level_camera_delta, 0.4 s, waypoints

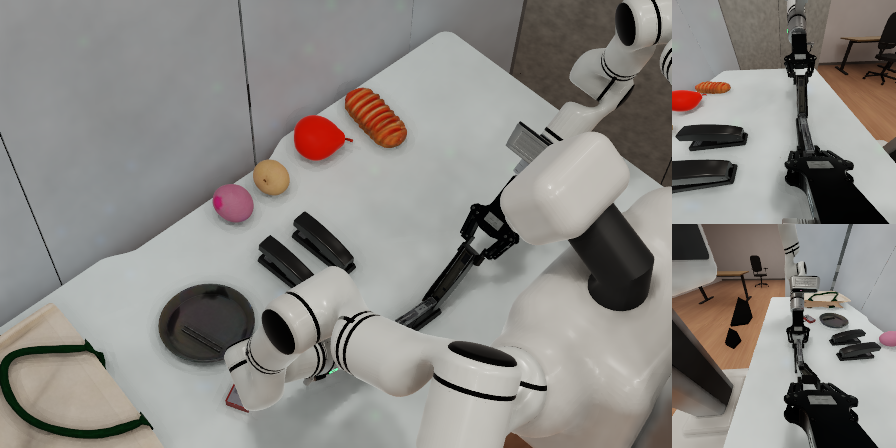R 214 1336 894, -58 64 -51, -66 0 75, 28. L 81 1409 783, 58 64 50, 65 0 -76, 31. Camera 1426, 0 82 58, 100 0 0

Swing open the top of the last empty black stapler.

R500501502500500500497 L501500499500500500513
